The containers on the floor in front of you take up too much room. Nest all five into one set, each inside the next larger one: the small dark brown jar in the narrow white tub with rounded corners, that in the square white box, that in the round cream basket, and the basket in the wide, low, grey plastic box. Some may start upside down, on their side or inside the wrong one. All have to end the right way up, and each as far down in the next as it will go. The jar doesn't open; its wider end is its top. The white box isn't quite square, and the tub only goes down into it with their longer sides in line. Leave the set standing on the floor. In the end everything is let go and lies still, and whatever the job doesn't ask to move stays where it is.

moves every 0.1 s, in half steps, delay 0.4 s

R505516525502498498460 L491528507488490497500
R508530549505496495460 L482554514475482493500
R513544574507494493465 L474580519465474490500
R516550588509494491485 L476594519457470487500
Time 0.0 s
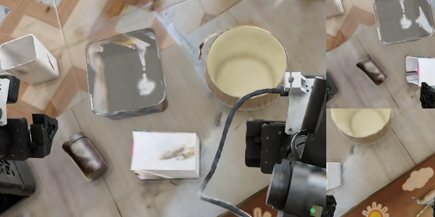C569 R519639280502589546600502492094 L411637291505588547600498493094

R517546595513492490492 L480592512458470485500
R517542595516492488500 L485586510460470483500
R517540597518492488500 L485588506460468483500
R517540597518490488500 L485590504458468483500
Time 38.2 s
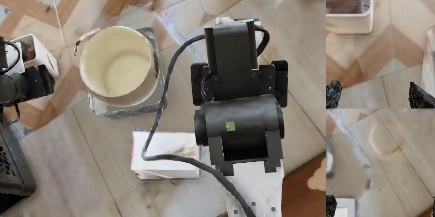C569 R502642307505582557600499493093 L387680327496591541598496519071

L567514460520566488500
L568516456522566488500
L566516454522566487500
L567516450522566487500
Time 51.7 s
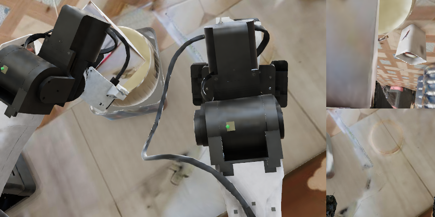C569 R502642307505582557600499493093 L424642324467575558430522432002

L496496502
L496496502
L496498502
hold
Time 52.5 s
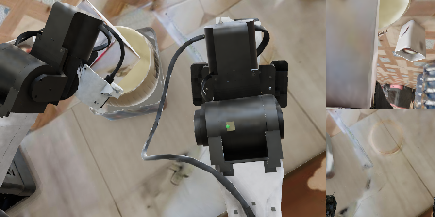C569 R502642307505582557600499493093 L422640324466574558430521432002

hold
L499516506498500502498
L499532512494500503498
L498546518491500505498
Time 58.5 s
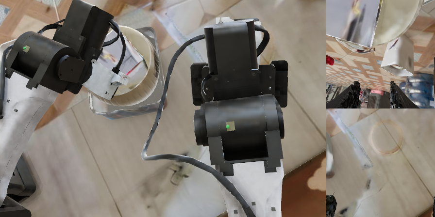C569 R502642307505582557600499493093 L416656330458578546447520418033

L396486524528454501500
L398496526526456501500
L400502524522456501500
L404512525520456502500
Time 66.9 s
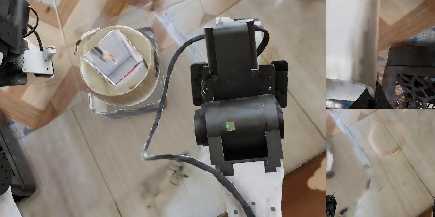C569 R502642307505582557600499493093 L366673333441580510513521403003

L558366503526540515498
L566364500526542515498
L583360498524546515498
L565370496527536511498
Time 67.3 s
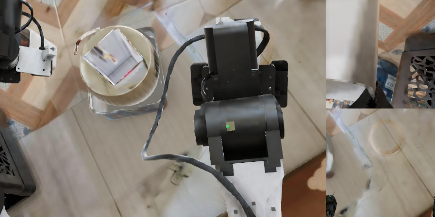C569 R502642307505582557600499493093 L376657333444577529488528405003

L560372487525532511498
L555388480519528510498
L565392480517532510498
L581410480513534510498
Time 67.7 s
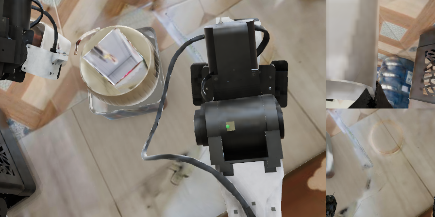C569 R502642307505582557600499493093 L387648333448575542467528410003

L583434480509534509498
L575454483505530509498
L566470490503528508498
L543474497505518505498
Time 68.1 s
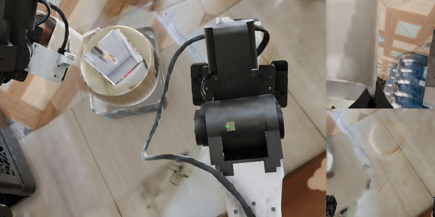C569 R502642307505582556600499493093 L398638331454572552452529417003

L536480502508516503498
L538482505508516501498
L534480506510512499498
L536484506510514499498
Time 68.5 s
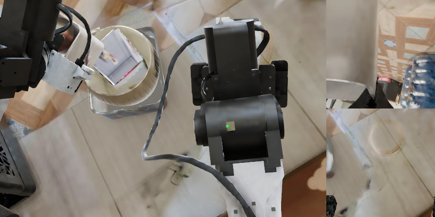C569 R502642307505582556600499493093 L410635328460572557438525425003

L534488506508512497498
L529484508510510497498
L531478510513512493498
L533480510513512493498
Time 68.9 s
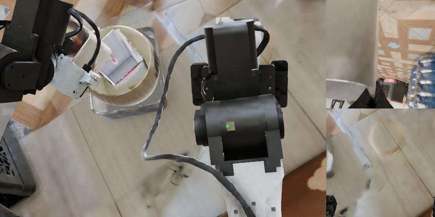C569 R502642307505582556600499493093 L413635327462572557434522428003

L533482510513512493498
L535478508515512492498
L537476509515512492498
L535472508517512490498
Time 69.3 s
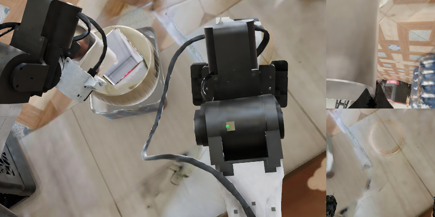C569 R502642307505582556600499493093 L415637326462573556431518430003

L529464510517510490498
L523462509517508490498
L519454508519508490498
L519454508519506490498
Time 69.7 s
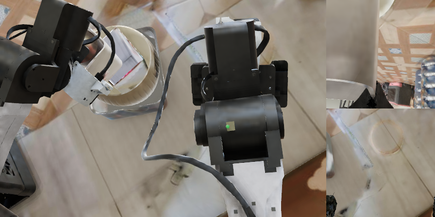C569 R502642307505582556600499493093 L417641326463575555429515432003

L519454508520506488498
L519454508520506488498
L515456508520506488498
L509458505517504490498
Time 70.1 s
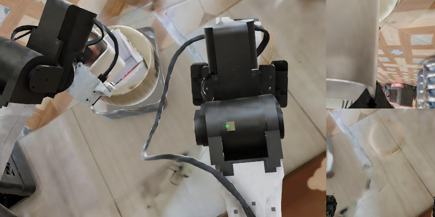C569 R502642307505582556600499493093 L418642326463575555428514433003

L504466502513502493498
L500484500506500497498
hold
L502506504
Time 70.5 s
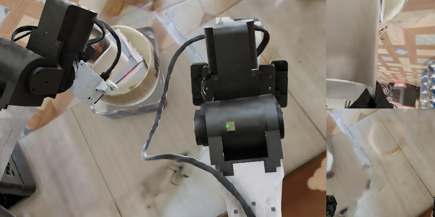C569 R502642307505582556600499493093 L421639327467573559426519435003

L502506502
L500508502
L500506502
L503516506496500502498
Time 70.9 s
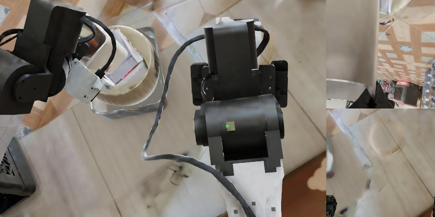C569 R502642307505582556600499493093 L421635327469571563426524437003

L507526511494500503498
L508534515491500505498
L512542518487500505498
L513550522485500506498
L512552520485500506498
L507554513483500506498
L505554511481500506498
L504566515479498508498
L504580519475498509498
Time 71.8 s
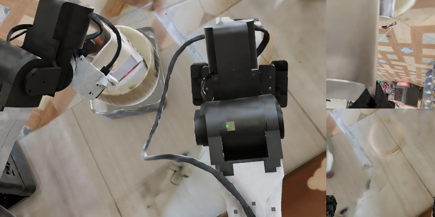C569 R502642307505582556600499493093 L422638329468572562426522436003

L502594520471498511498
L498604520468498512498
L494624513468498514498
L489640505468498516498
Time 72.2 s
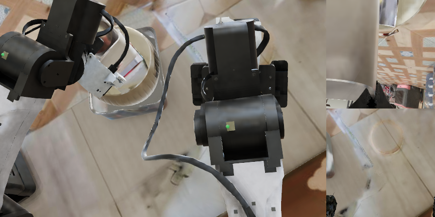C569 R502642307505582556600499493093 L424642331468574560426520436003

L488638503468500516498
L486642498466500516498
L483652492461500520498
L479648487459500521498
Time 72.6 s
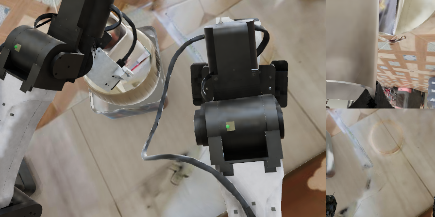C569 R502642307505582556600499493093 L427646335470574560426522436003

L476640483455500523498
L470646478452502527498
L469644474452502528498
L469642474452502528498
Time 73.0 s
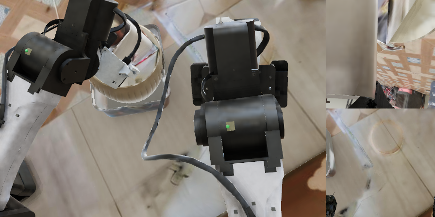C569 R502642307505582556600499493093 L429649338472572564428528437003

L467638472450502528498
L465638470448502530498
L465638470448502530498
L465636470448502530498
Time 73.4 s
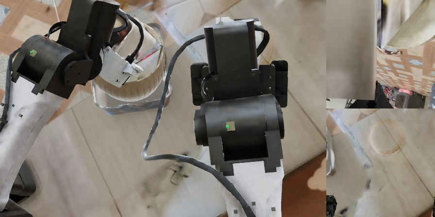C569 R502642307505582556600499493093 L430650339474571565428531437003

L465636470448502530498
L465636470448502530498
L465636470448502530498
L465636470448502530498
L465636470448502530498
L465636470448502530498
L465636470448502530498
L500500500500500500498
hold
L496506498
L490510499
L492510499
L487506492495498505498
L483502488495498507498
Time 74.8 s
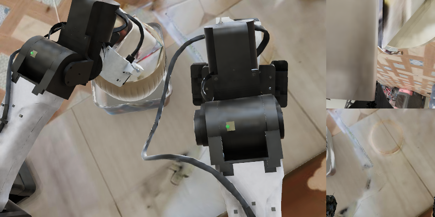C569 R502642307505582556600499493093 L430650340474570566429532438003

L480498481495498507498
L477494477495496509498
L475494471493496511498
L474496469493496511498
L470492464492496513498
L469488460494496515498
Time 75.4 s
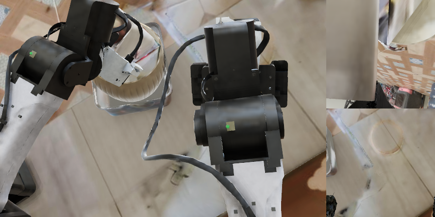C569 R502642307505582556600499493093 L429650340473570566429532437003

L465486455494496515498
L467488456494496517498
L467490460494496515498
L470492462496494516498
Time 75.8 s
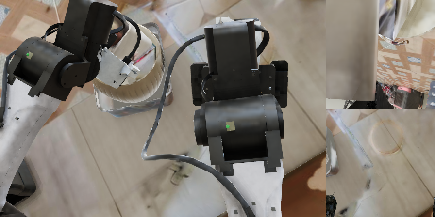C569 R502642307505582556600499493093 L428649338472570566429531437003

L470492466496494514498
L470486466498494514498
L470484466499494512498
L470484468501494512498
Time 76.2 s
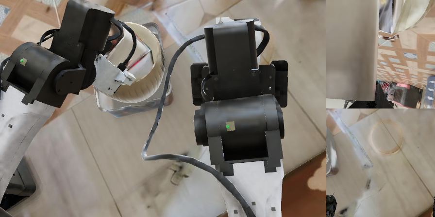C569 R502642307505582556600499493093 L426647334469570565428527436003

L473488473499494510498
L476490479499494510498
L478492481499494510498
L478492481499494508498
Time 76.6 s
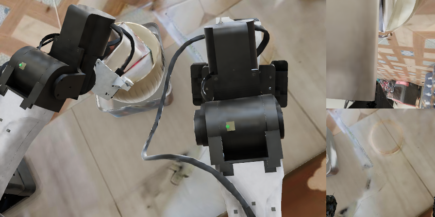C569 R502642307505582556600499493093 L424647332466569564427524436003

L478494483499494508498
L480494483499496508498
L485496488499496506498
L491498493
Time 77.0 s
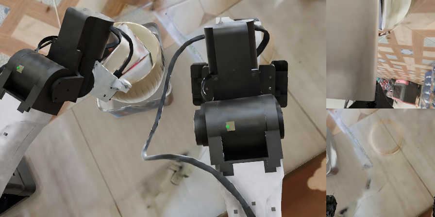C569 R502642307505582556600499493093 L424646331465569564427523435003

hold
hold
hold
L502508502496500502498
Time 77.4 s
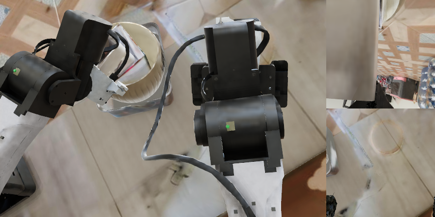C569 R502642307505582556600499493093 L421645329462568563428521434003

L501512506494500501498
L503516508492502501498
L505518513492502501498
L506524515490502503498
L506528517488502503498
L508534521488502503498
L509542523485502504498
L511544524483502504498
L513544524484504502498
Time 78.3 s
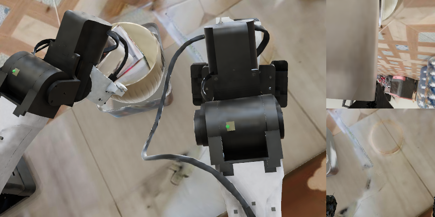C569 R502642307505582556600499493093 L421645328461567563428521434003

L512544522484504502498
L510542519484504502498
L511542524484504500498
L511546524484504500498
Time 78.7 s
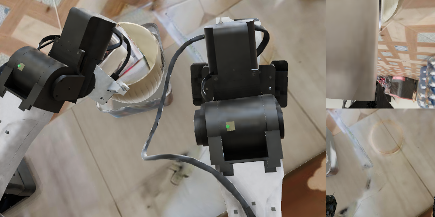C569 R502642307505582556600499493093 L422647329460569561428517433003

L511546524484504500498
L509548523484504500498
L509548525484504500498
L509546523484504500498
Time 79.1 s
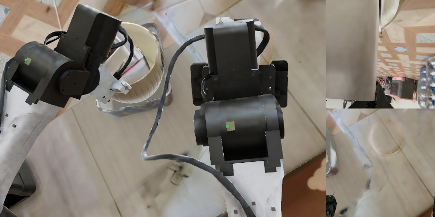C569 R502642307505582556600499493093 L422648330459569559428515433003

L509548523482504500498
L507548523482504498498
L508550521482504498498
L506550521482504500498
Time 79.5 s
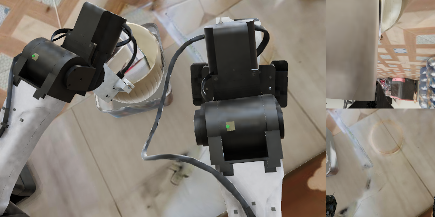C569 R502642307505582556600499493093 L423651331458570558427512432003

L508552521482504500498
L508550521482504500498
L508552521482504500498
L506552521482504500498
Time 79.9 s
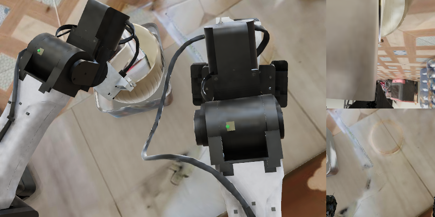C569 R502642307505582556600499493093 L423653333458572556427510432003

L506552521482504500498
L506554521482502500498
L504554521482502500498
L504554519482502500498
